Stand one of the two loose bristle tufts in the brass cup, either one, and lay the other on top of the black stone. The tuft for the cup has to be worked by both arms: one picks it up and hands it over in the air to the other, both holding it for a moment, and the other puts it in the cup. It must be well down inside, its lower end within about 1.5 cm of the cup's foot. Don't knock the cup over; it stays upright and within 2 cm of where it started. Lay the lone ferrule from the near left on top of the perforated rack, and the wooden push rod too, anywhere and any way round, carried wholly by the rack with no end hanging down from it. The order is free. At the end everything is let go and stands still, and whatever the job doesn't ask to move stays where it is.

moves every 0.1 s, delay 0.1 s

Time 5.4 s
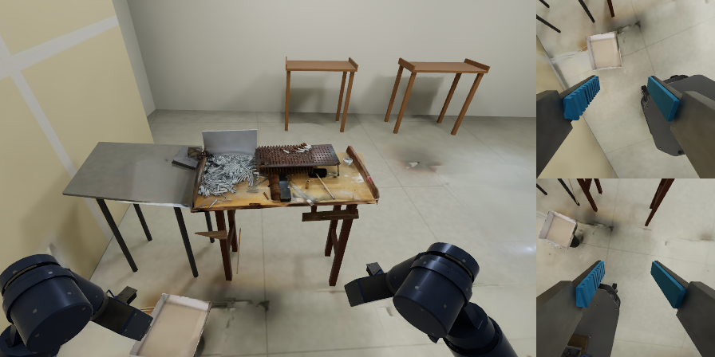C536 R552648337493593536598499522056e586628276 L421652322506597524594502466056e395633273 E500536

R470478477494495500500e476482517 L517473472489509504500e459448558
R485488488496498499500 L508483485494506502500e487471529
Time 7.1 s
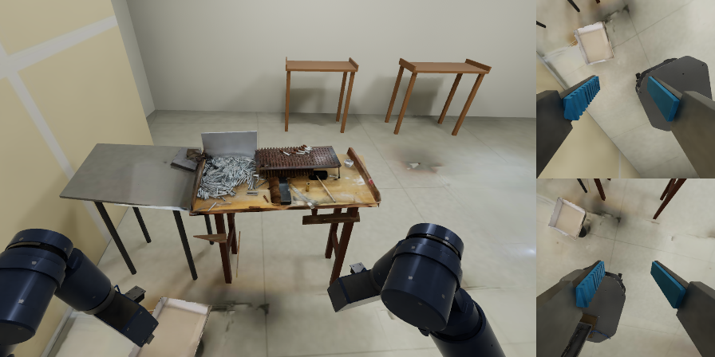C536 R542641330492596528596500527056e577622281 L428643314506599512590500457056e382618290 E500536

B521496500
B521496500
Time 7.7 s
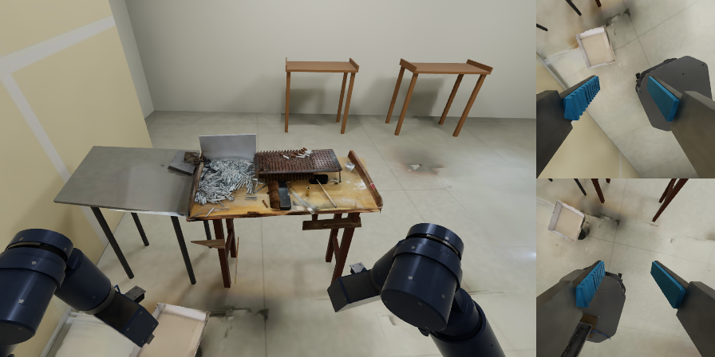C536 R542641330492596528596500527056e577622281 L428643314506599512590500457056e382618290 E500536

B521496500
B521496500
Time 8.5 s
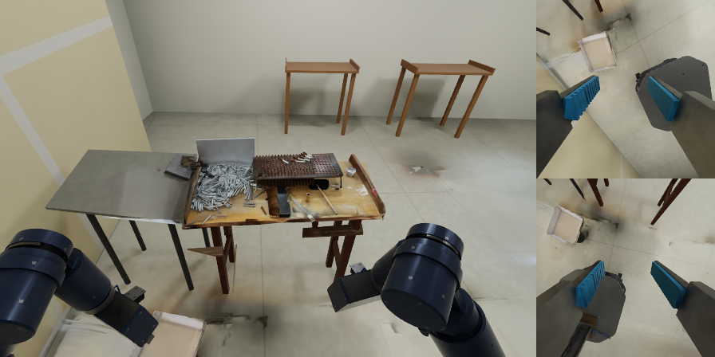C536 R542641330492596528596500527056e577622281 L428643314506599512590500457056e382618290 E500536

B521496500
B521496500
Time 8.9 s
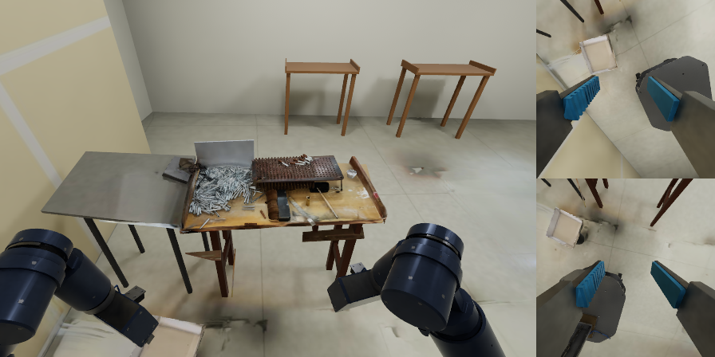C536 R542641330492596528596500527056e577622281 L428643314506599512590500457056e382618290 E500536

B521496500
B521497500
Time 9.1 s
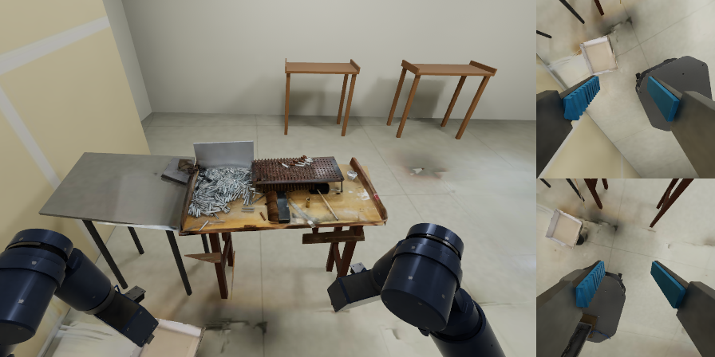C536 R542641330492596528596500527056e577622281 L428643314506599512590500457056e382618290 E500536

B521497500
B520496500
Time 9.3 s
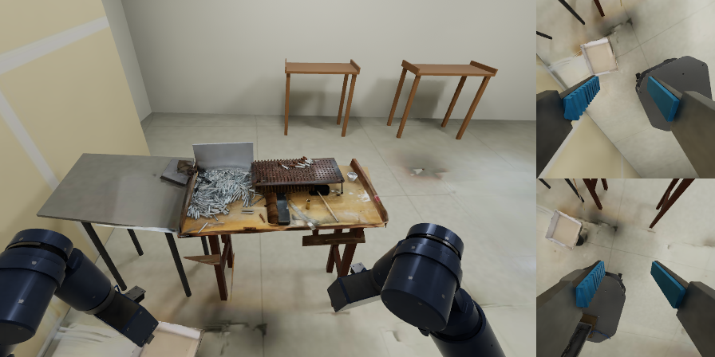C536 R542641330492596528596500527056e577622281 L428643314506599512590500457056e382618290 E500536

B520496500
B520496500
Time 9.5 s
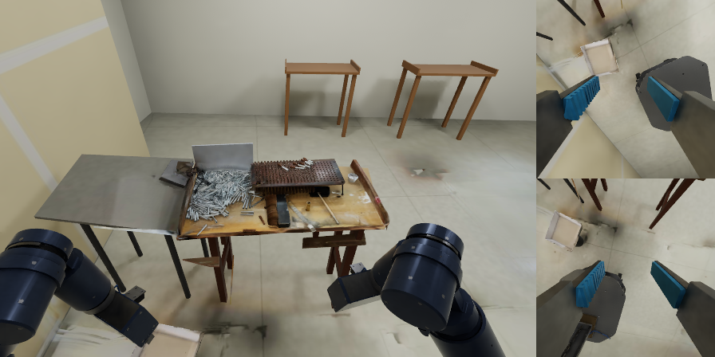C536 R542641330492596528596500527056e577622281 L428643314506599512590500457056e382618290 E500536

B521496500
B521496500
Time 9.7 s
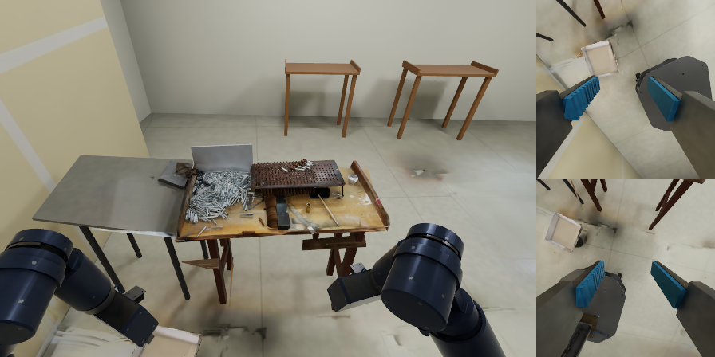C536 R542641330492596528596500527056e577622281 L428643314506599512590500457056e382618290 E500536

B521496500
B521496500
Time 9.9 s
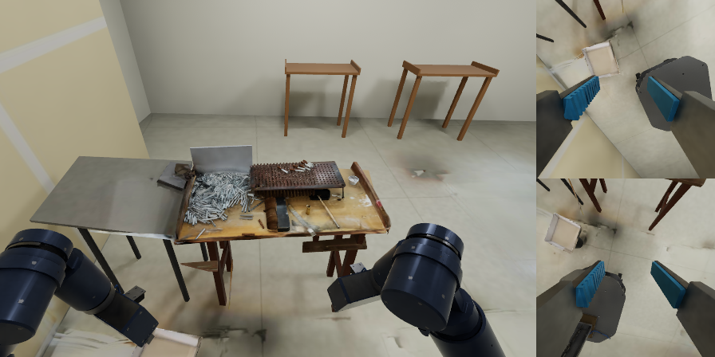C536 R542641330492596528596500527056e577622281 L428643314506599512590500457056e382618290 E500536

B521496500
B521496500
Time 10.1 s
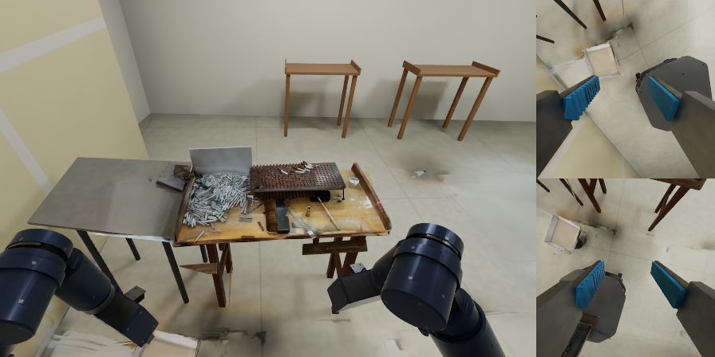C536 R542641330492596528596500527056e577622281 L428643314506599512590500457056e382618290 E500536

B521496500
B521496500
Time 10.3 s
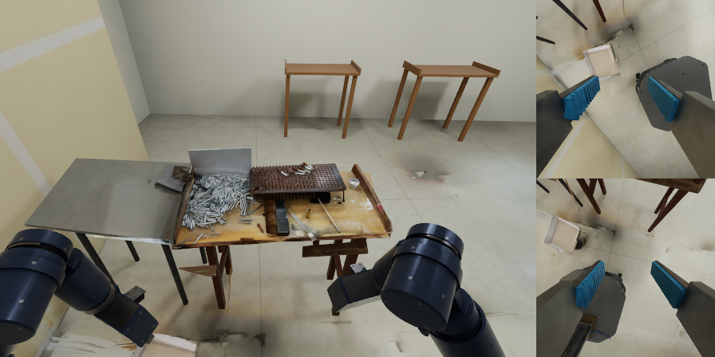C536 R542641330492596528596500527056e577622281 L428643314506599512590500457056e382618290 E500536

B521496500
B521496500
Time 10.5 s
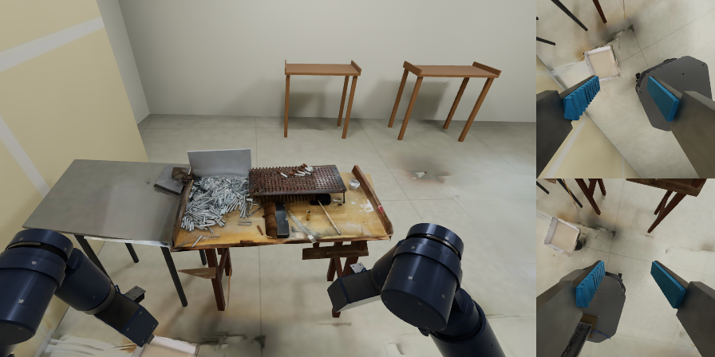C536 R542641330492596528596500527056e577622281 L428643314506599512590500457056e382618290 E500536

B521496500
B521496500
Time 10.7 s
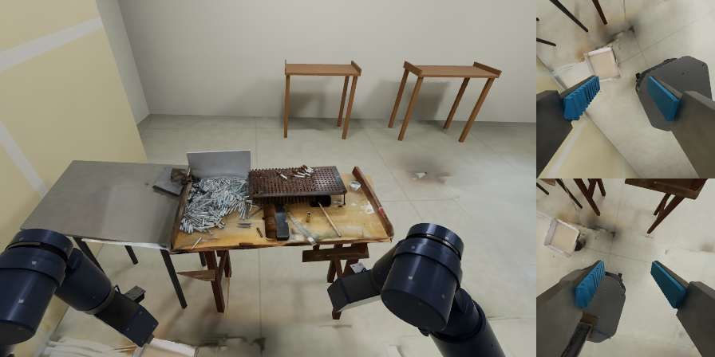C536 R542641330492596528596500527056e577622281 L428643314506599512590500457056e382618290 E500536

B520496500
B520496500
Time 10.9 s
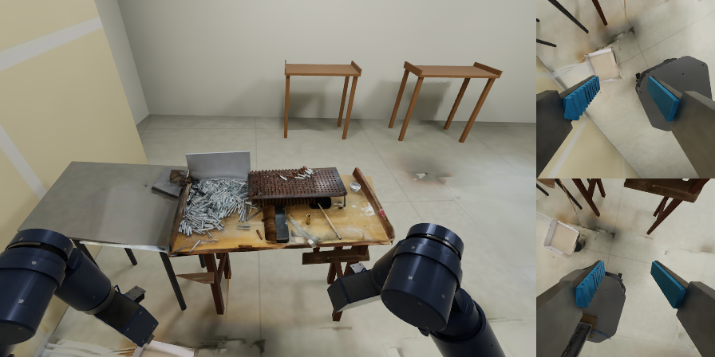C536 R542641330492596528596500527056e577622281 L428643314506599512590500457056e382618290 E500536

B520496500
B521497500
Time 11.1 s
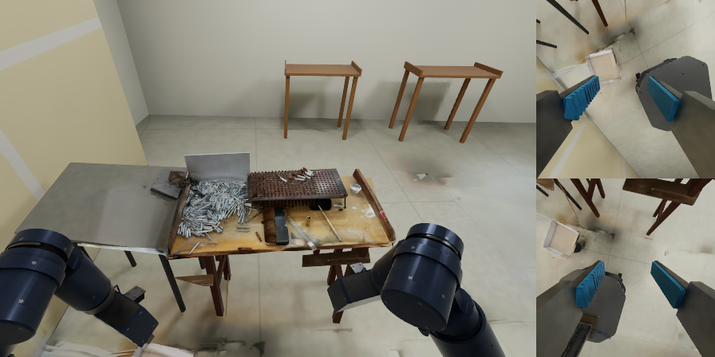C536 R542641330492596528596500527056e577622281 L428643314506599512590500457056e382618290 E500536

B521497500
B521497500
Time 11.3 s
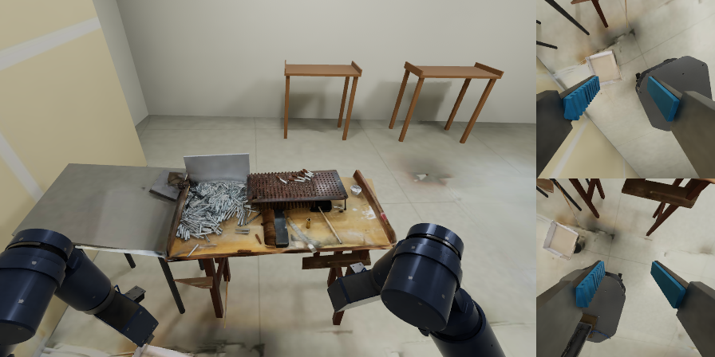C536 R542641330492596528596500527056e577622281 L428643314506599512590500457056e382618290 E500536

B521496500
B521496500
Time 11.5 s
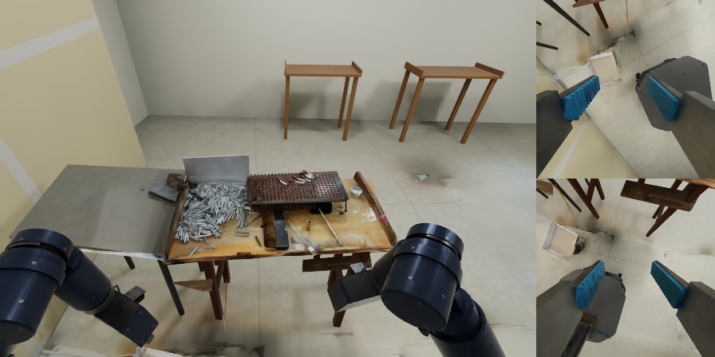C536 R542641330492596528596500527056e577622281 L428643314506599512590500457056e382618290 E500536

B521496500
B521496500
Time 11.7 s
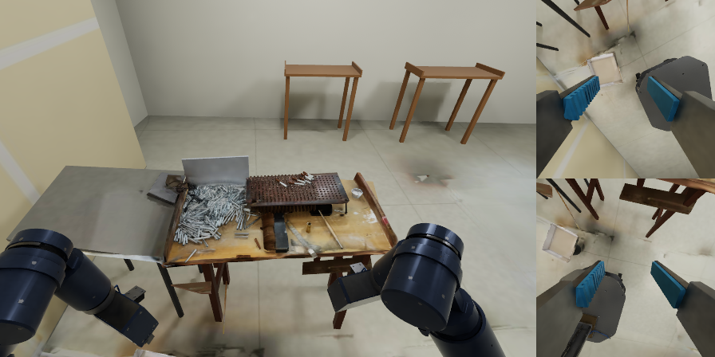C536 R542641330492596528596500527056e577622281 L428643314506599512590500457056e382618290 E500536

B521496500
B521496500
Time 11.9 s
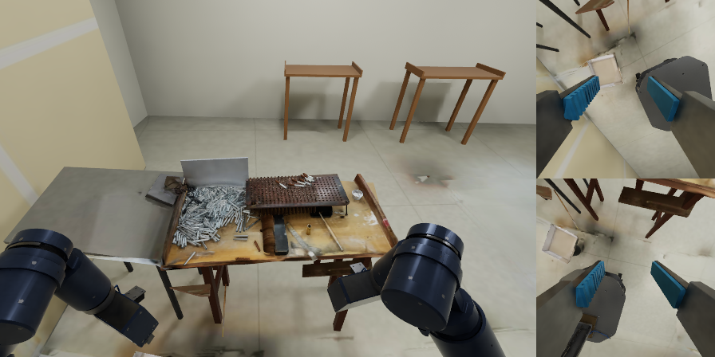C536 R542641330492596528596500527056e577622281 L428643314506599512590500457056e382618290 E500536

B521496500
B521496500
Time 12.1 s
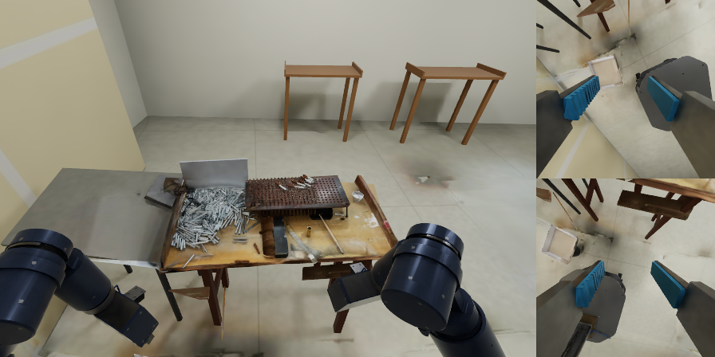C536 R542641330492596528596500527056e577622281 L428643314506599512590500457056e382618290 E500536

B521496500
B520496500
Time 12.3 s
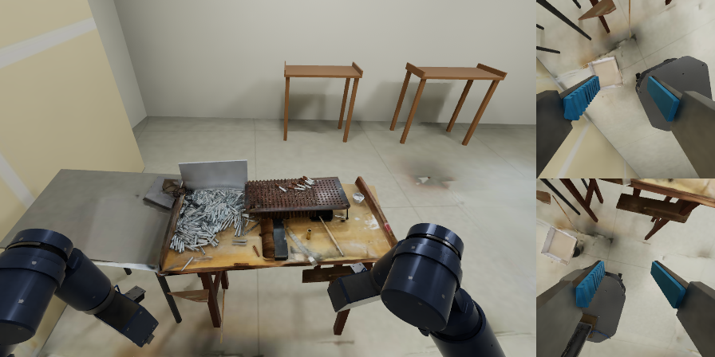C536 R542641330492596528596500527056e577622281 L428643314506599512590500457056e382618290 E500536

B520496500
B520496500
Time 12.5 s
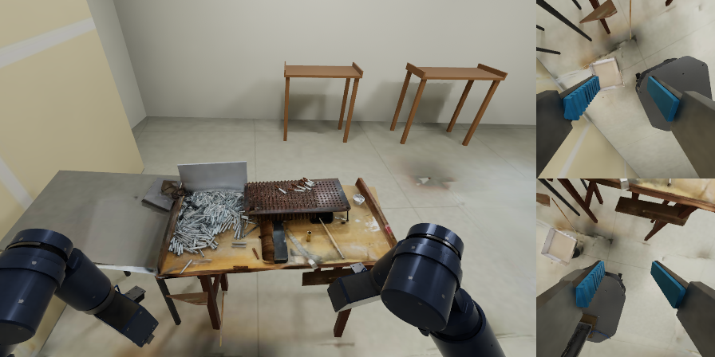C536 R542641330492596528596500527056e577622281 L428643314506599512590500457056e382618290 E500536

B521496500
B521496500
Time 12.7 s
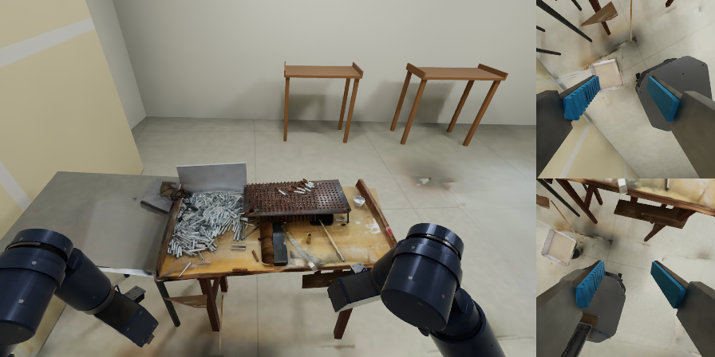C536 R542641330492596528596500527056e577622281 L428643314506599512590500457056e382618290 E500536

B521496500
B521496500
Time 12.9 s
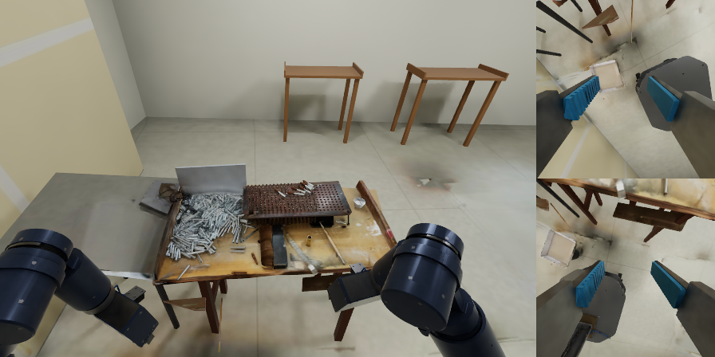C536 R542641330492596528596500527056e577622281 L428643314506599512590500457056e382618290 E500536

B521496500
B521496500
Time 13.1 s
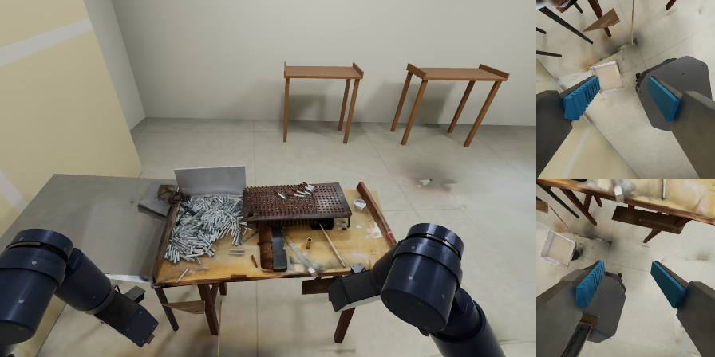C536 R542641330492596528596500527056e577622281 L428643314506599512590500457056e382618290 E500536

B521496500
B521496500
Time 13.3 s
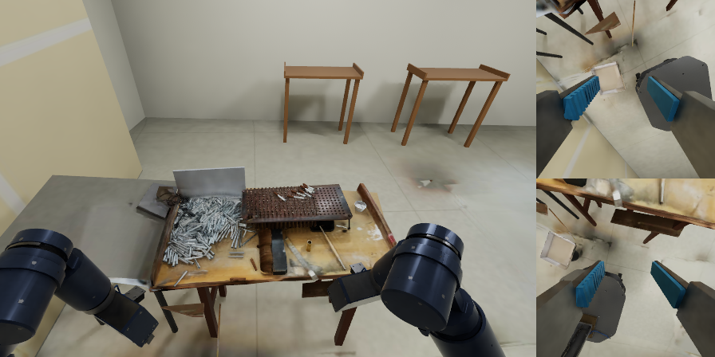C536 R542641330492596528596500527056e577622281 L428643314506599512590500457056e382618290 E500536

B521496500
B521496500
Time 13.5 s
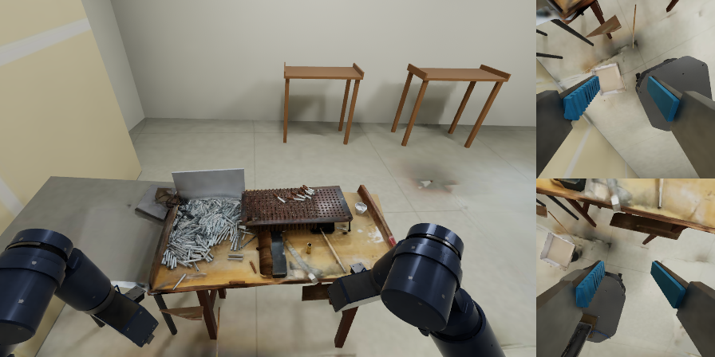C536 R542641330492596528596500527056e577622281 L428643314506599512590500457056e382618290 E500536

B521496500
B520496500
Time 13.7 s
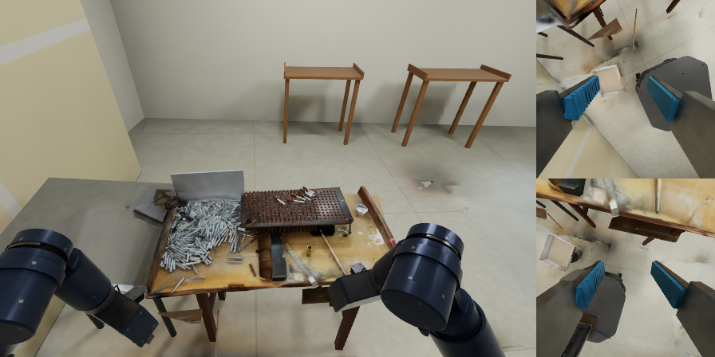C536 R542641330492596528596500527056e577622281 L428643314506599512590500457056e382618290 E500536

B520496500
B520496500
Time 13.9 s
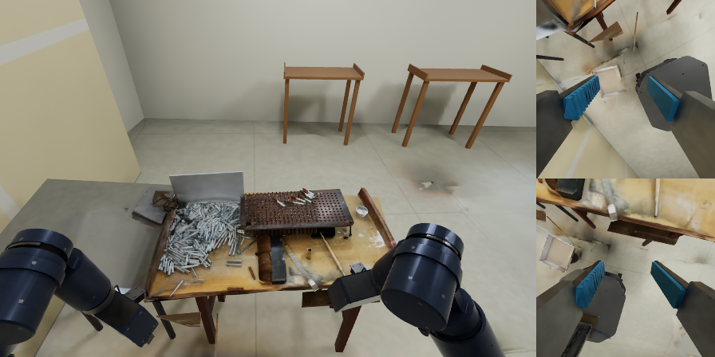C536 R542641330492596528596500527056e577622281 L428643314506599512590500457056e382618290 E500536

B521497500
B521497500
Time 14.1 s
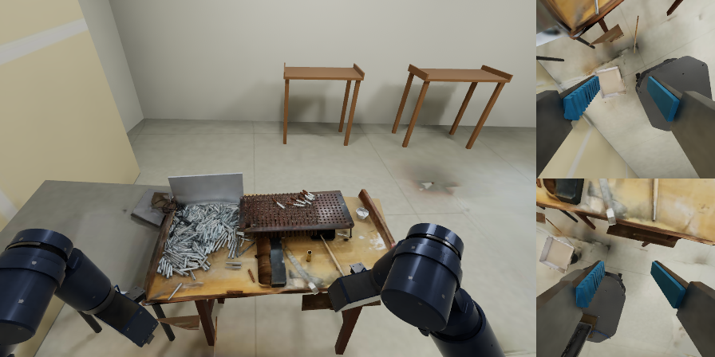C536 R542641330492596528596500527056e577622281 L428643314506599512590500457056e382618290 E500536

B521497500
B521496500
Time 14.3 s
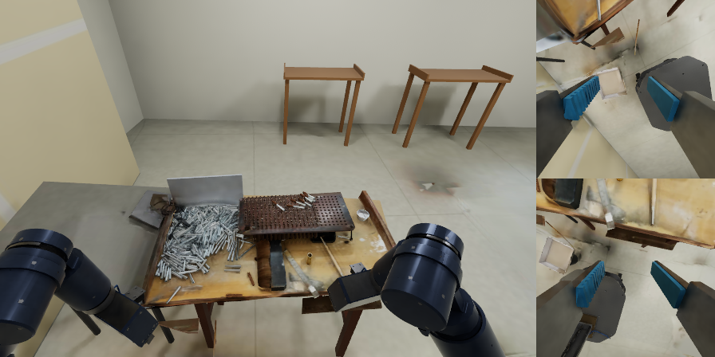C536 R542641330492596528596500527056e577622281 L428643314506599512590500457056e382618290 E500536

B521496500
B521496500
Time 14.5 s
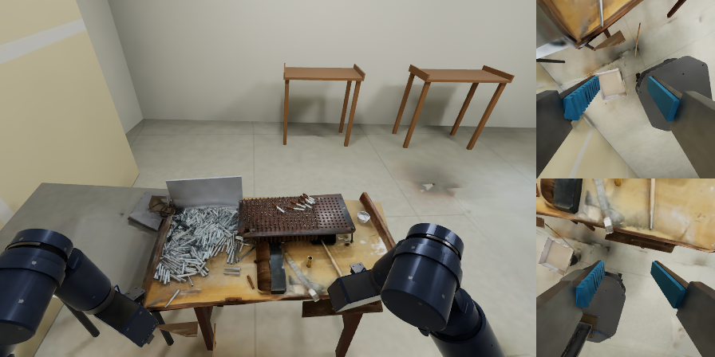C536 R542641330492596528596500527056e577622281 L428643314506599512590500457056e382618290 E500536

B521496500
B521496500
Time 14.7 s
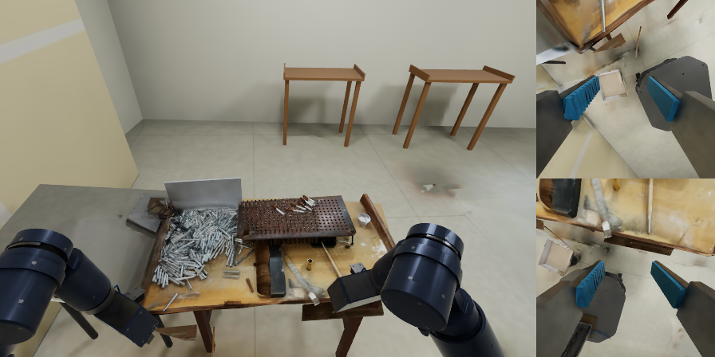C536 R542641330492596528596500527056e577622281 L428643314506599512590500457056e382618290 E500536

B521496500
B521496500
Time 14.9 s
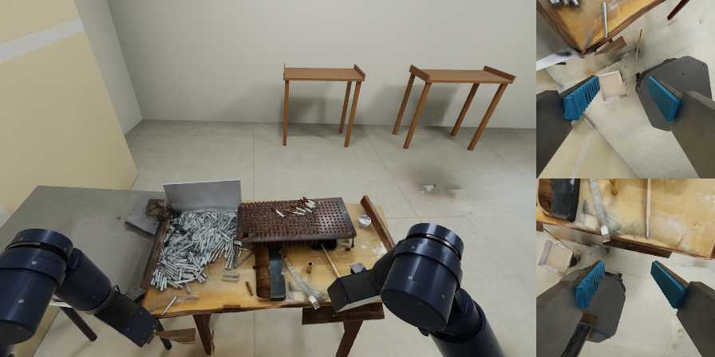C536 R542641330492596528596500527056e577622281 L428643314506599512590500457056e382618290 E500536

B521496500
B521496500
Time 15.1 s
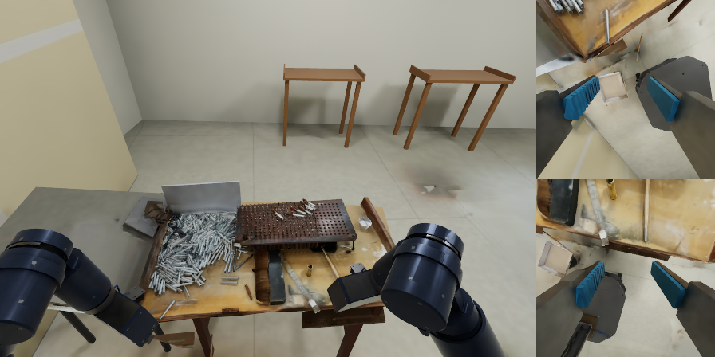C536 R542641330492596528596500527056e577622281 L428643314506599512590500457056e382618290 E500536

B520496500
B520496500
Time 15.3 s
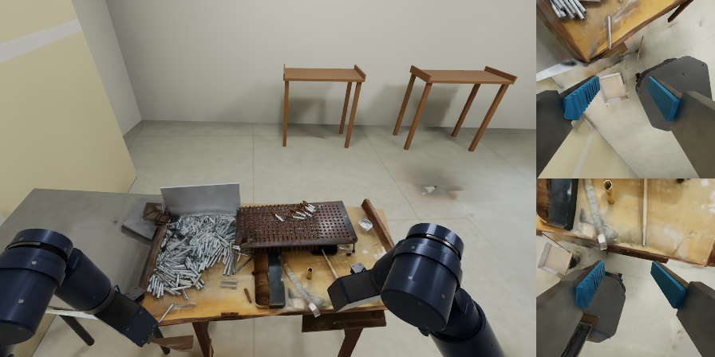C536 R542641330492596528596500527056e577622281 L428643314506599512590500457056e382618290 E500536

B520496500
B521496500
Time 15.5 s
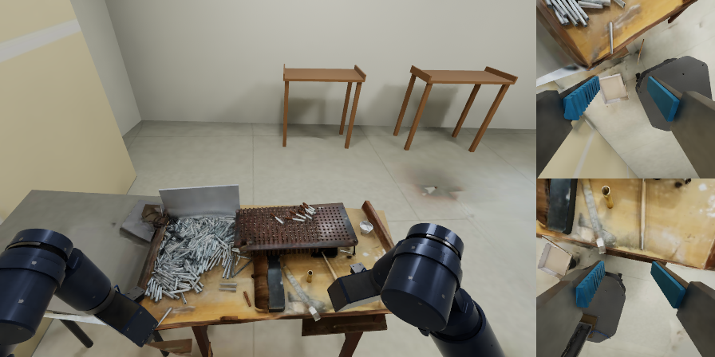C536 R542641330492596528596500527056e577622281 L428643314506599512590500457056e382618290 E500536

B521496500
B521496500
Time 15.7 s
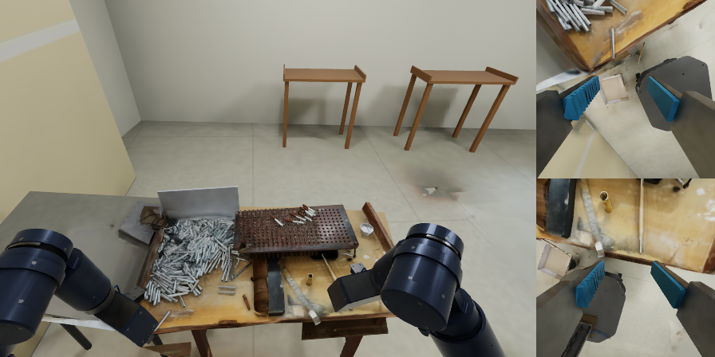C536 R542641330492596528596500527056e577622281 L428643314506599512590500457056e382618290 E500536

B521496500
B521496500
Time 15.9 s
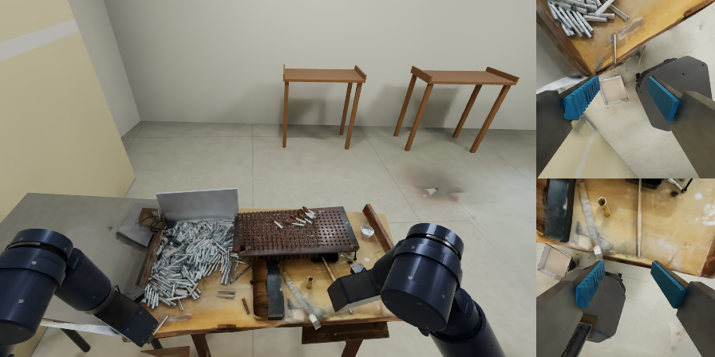C536 R542641330492596528596500527056e577622281 L428643314506599512590500457056e382618290 E500536

B521496500
B521496500
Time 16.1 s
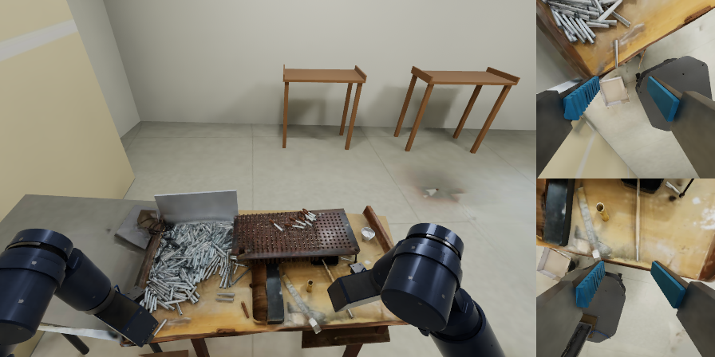C536 R542641330492596528596500527056e577622281 L428643314506599512590500457056e382618290 E500536

B521496500
B521496500
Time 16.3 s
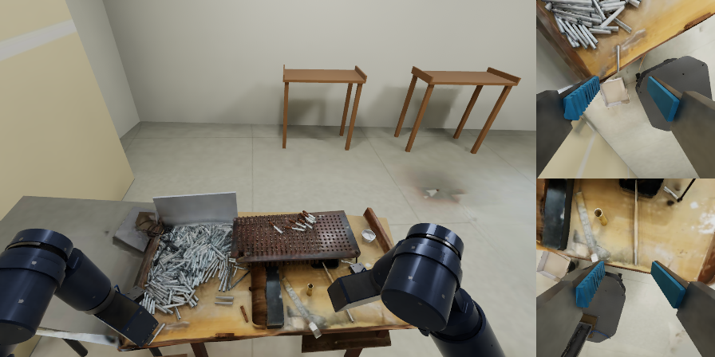C536 R542641330492596528596500527056e577622281 L428643314506599512590500457056e382618290 E500536

B521496500
B520496500
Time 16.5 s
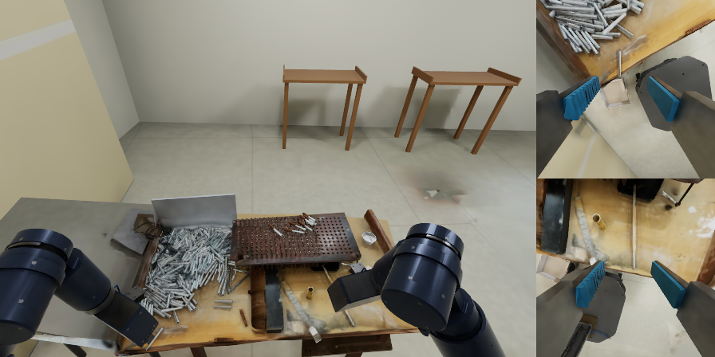C536 R542641330492596528596500527056e577622281 L428643314506599512590500457056e382618290 E500536

B520496500
B520496500
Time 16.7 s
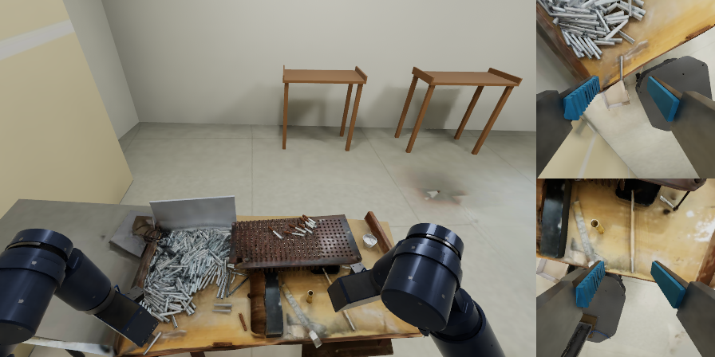C536 R542641330492596528596500527056e577622281 L428643314506599512590500457056e382618290 E500536

B521497500
B521497500
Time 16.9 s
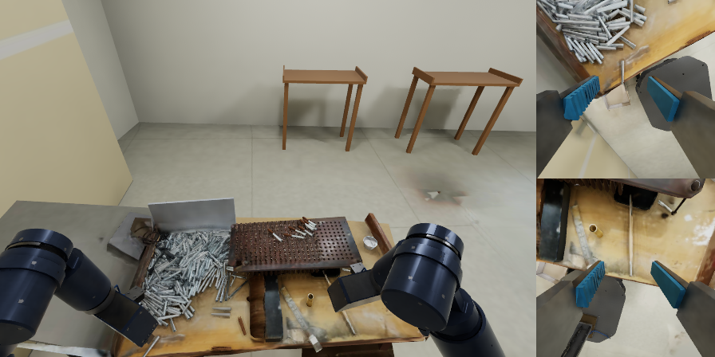C536 R542641330492596528596500527056e577622281 L428643314506599512590500457056e382618290 E500536

B521496500
B516497500
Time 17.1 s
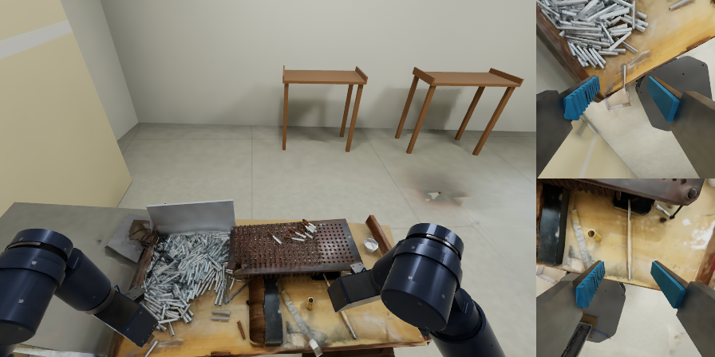C536 R542641330492596528596500527056e577622281 L428643314506599512590500457056e382618290 E500536

B511497500
B506498500
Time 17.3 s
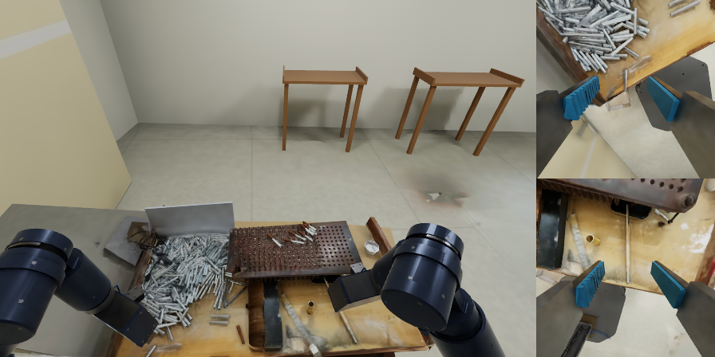C536 R542641330492596528596500527056e577622281 L428643314506599512590500457056e382618290 E500536

hold
hold
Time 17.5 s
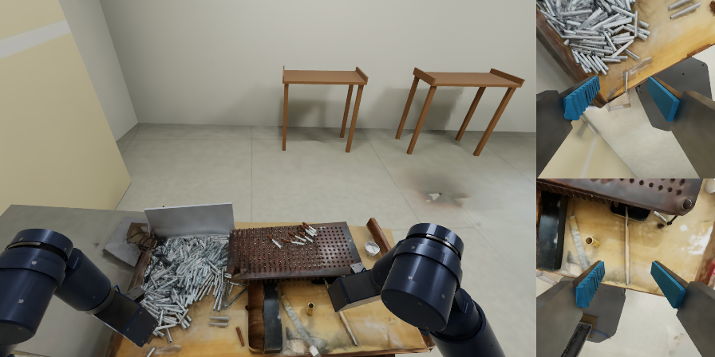C536 R542641330492596528596500527056e577622281 L428643314506599512590500457056e382618290 E500536

hold
E500623
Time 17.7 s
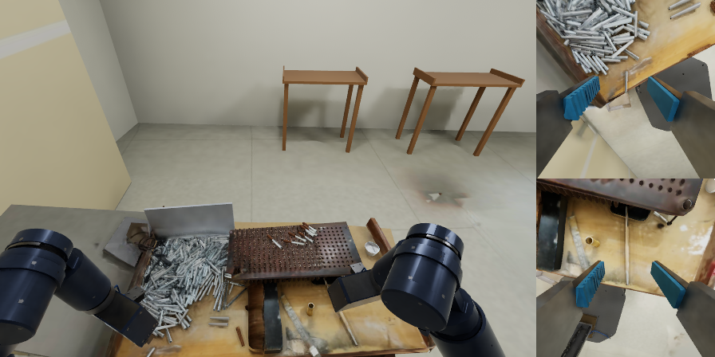C536 R542641330492596528596500527056e577622281 L428643314506599512590500457056e382618290 E500538

E500623
E500580
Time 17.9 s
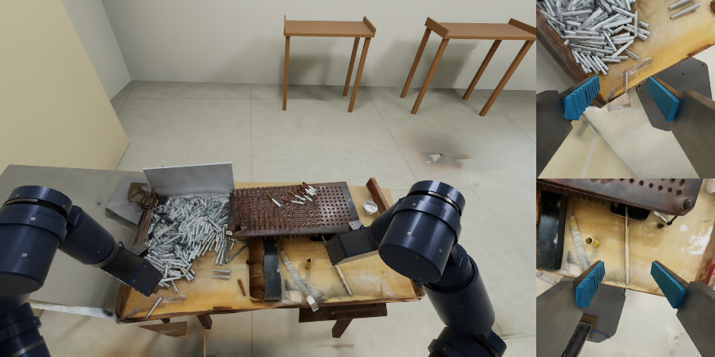C556 R542634328492596528596500527056e577616280 L428637312506599512590500457056e382612289 E500552

E500522
hold
